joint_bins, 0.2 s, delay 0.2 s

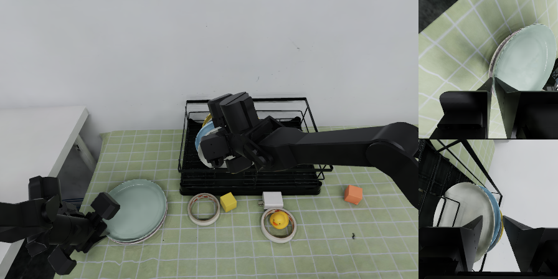R joints 37 122 79 10 14 -84, 485 20 190, 79 30 -53, 48 23 85, 36. L joints 19 104 39 -14 19 -29, 291 335 38, 28 -25 -93, 66 -65 38, 3. Camera 27 56 663, 67 -1 -74, -6 -100 -4

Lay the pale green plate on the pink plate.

128 128 128 128 128 128 0 128 127 128 126 128 130 51
